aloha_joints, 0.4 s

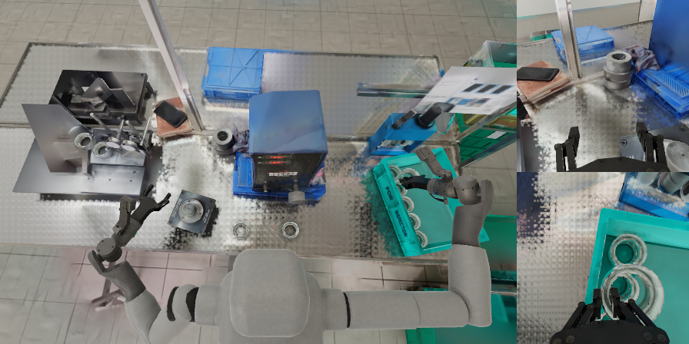R joints 55 88 -51 -76 37 47 62, 443 -531 169, 44 21 -87, 43 -90 -1, 12. L joints 27 27 -57 -116 -30 34 -62, 363 417 195, 88 -41 -24, -41 -91 2, 72. Camera 77 26 1145, 37 2 -93, 3 -100 -1
[0.480, 0.478, -0.990, -2.032, -0.516, 0.602, -1.083, 1.00, 0.966, 1.533, -0.892, -1.335, 0.648, 0.829, 1.084, 0.17]

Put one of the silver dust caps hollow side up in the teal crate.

[0.480, 0.478, -0.990, -2.032, -0.516, 0.602, -1.083, 1.00, 0.878, 1.249, -0.707, -0.913, 0.479, 0.838, 0.986, 0.00]
